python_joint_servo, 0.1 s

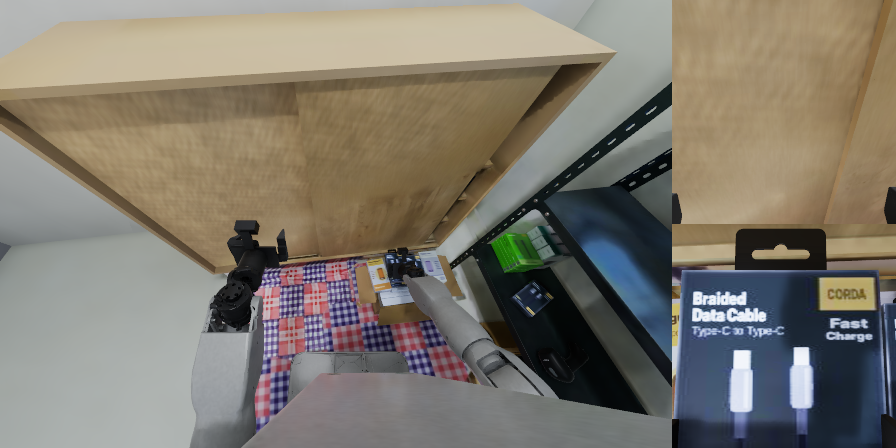R joints -6 -19 27 56 -31 -23 -6, 542 -247 -69, 54 6 -84, 8 -100 -1, 84. L joints -27 4 4 -138 5 41 0, 446 245 432, 94 -1 -35, -1 -100 0, 89. Torso joints -444. Base. Camera 160 58 932, 53 0 -85, 0 -100 0
right.servo_j([-0.109, -0.331, 0.468, 0.986, -0.546, -0.397, -0.111])
right.gripper.move(0.084)
left.servo_j([-0.478, 0.071, 0.067, -2.405, 0.092, 0.720, 0.006])
left.gripper.move(0.089)
torso.move(-0.444)
base.move(0.000, 0.000, 0.000)

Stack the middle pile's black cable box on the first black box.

right.servo_j([-0.049, -0.365, 0.415, 1.088, -0.578, -0.439, -0.165])
right.gripper.move(0.079)
